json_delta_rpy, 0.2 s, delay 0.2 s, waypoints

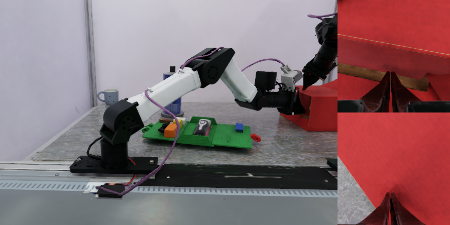R 417 -324 142, 67 -9 -74, -60 -66 -46, 0. L 384 -306 60, 28 -96 -7, -96 -28 0, 0. Camera -551 157 300, 96 4 -26, 4 -100 0

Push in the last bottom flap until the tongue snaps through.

{"right": {"position": {"x": -20.0, "y": 4.3, "z": -21.5}, "rotation": {"roll": 0.8, "pitch": 5.6, "yaw": 1.1}}, "left": {"position": {"x": -1.1, "y": -0.6, "z": 2.4}, "rotation": {"roll": -1.0, "pitch": -0.5, "yaw": 0.4}}}
